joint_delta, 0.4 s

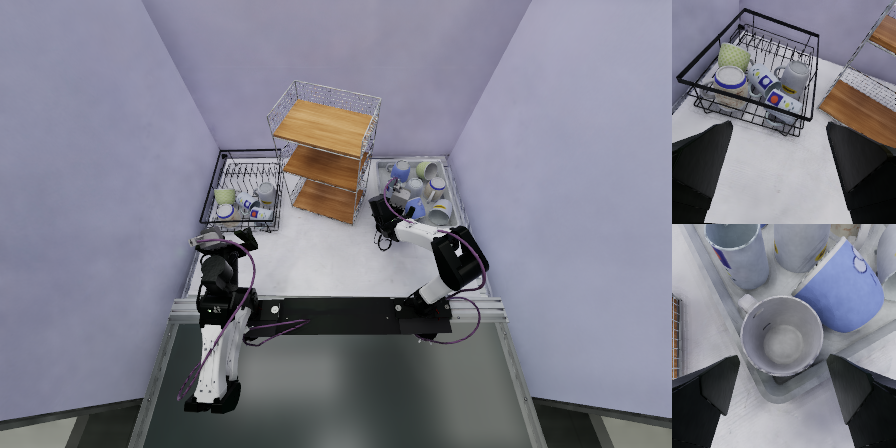R joints 29 89 44 -2 48 39, 362 -236 91, 76 -43 -49, -49 -87 -1, 91. L joints -4 0 24 -27 -15 -15, 196 326 249, 98 20 -4, 20 -96 21, 91. Camera -181 -1 956, 50 0 -87, -1 -100 -1

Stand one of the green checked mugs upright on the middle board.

R466551507559466468500
